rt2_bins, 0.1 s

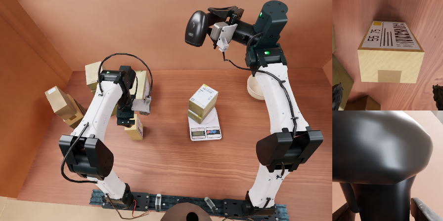R 533 -65 482, 54 84 7, 20 -20 96, 55. L 322 250 187, -2 13 -99, -99 -13 1, 91. Camera -3 3 822, 49 12 -86, 7 -99 -9

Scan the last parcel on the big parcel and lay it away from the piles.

0 128 128 128 128 128 128 212 128 128 125 139 130 128 0
